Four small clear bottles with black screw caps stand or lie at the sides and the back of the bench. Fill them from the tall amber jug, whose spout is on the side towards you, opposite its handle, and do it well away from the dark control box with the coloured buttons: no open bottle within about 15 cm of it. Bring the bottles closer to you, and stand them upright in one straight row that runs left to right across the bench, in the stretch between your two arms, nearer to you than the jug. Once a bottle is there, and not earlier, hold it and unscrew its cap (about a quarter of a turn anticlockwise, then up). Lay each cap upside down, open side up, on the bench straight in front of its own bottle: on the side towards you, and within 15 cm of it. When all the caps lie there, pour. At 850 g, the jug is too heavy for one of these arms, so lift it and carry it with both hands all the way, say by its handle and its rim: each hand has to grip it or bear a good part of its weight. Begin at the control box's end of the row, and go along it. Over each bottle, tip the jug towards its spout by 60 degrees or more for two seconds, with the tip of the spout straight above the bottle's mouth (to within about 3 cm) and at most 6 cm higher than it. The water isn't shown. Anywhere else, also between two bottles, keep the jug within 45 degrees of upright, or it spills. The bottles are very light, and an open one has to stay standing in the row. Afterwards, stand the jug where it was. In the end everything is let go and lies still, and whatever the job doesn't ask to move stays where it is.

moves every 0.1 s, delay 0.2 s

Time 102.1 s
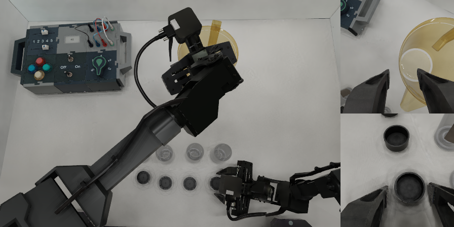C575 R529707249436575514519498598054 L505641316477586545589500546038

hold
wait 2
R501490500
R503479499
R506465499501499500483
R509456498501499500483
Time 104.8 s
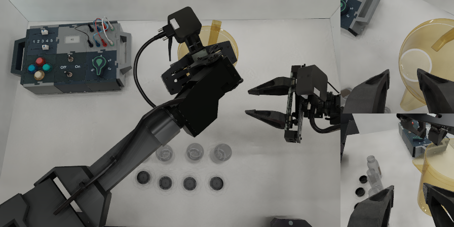C575 R538634295412543521523500597038 L505640316477586545589500546038

R510490588508504521500
R510490587509504521500
R509499576508504518500
R508507566508503515500
R505526546507503511500
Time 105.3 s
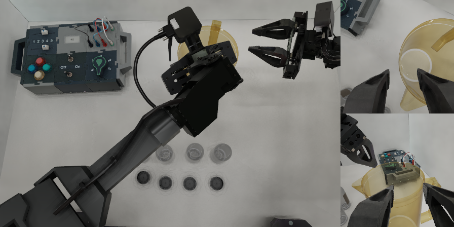C575 R543635332405514527528502596038 L505640316477586545589500546038

R504541531507502508500
R497551518505501504500
R492554512505501502500
R482538511504501501500
R473520512504501501500
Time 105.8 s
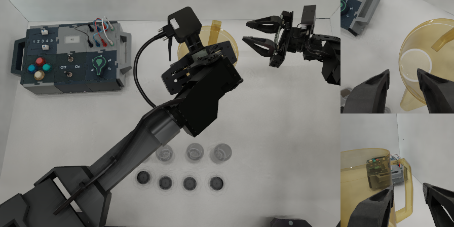C575 R545656347405500530530503595038 L505640316477586545589500546038

R475501510505500500500
R485491507505500500500
R494487507505500500500
R497486507505501500500
R497486506505501500500
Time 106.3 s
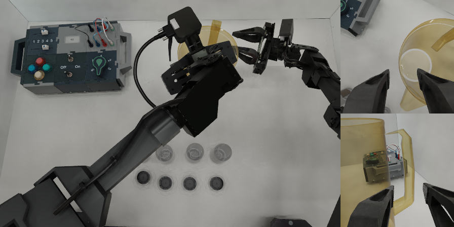C575 R539668349405500530530503595038 L505640316477586545589500546038

R497486506505501500500
R498487505504500500500
R497489503
R497491501
R498493500
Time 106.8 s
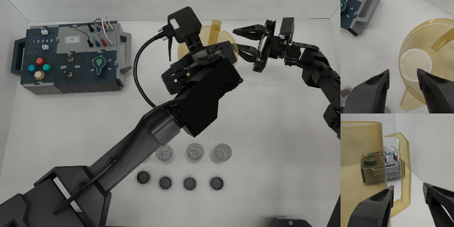C575 R539667350405499531531501595038 L505640316477586545589500546038

R499495500
R500497500
hold
hold
hold
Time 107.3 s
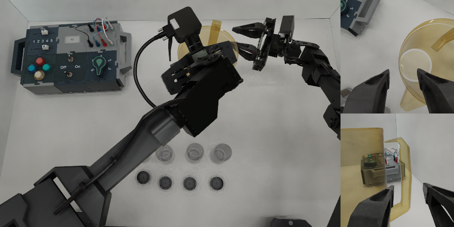C575 R538665351405499530530500595038 L505640316477586545589500546038

R495501502 L499504501
R490502503 L497509502
R480504505 L494516505500499500500
R473507506 L491521508
R471509507 L491520510
R472512506 L492520510
